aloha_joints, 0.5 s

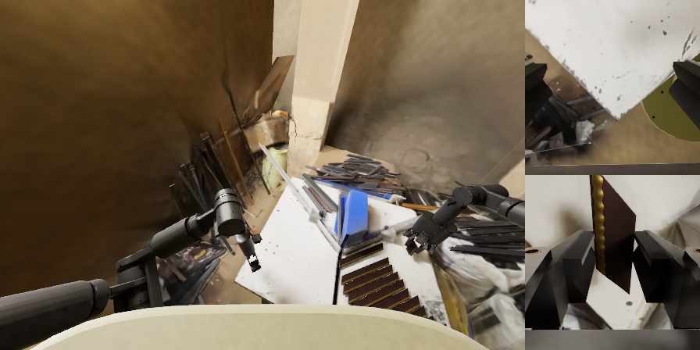R joints -15 34 -2 -54 84 68 -124, 525 -674 140, 8 -12 -99, 83 55 0, 27. L joints -125 -107 154 -87 -26 105 -7, 451 33 194, 7 -16 -98, -92 -39 0, 78. Torso joints 185. Base. Camera 113 -1 840, 80 -1 -60, -1 -100 1
[-2.187, -1.869, 2.684, -1.516, -0.452, 1.838, -0.128, 1.00, -0.269, 0.596, -0.027, -0.937, 1.474, 1.193, -2.158, 0.35, 0.185, 0.000, 0.000, 0.000]

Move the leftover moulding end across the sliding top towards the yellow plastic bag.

[-2.187, -1.869, 2.684, -1.516, -0.452, 1.838, -0.128, 1.00, -0.346, 0.619, 0.102, -0.751, 1.474, 1.212, -2.349, 0.22, 0.185, 0.000, 0.000, 0.000]
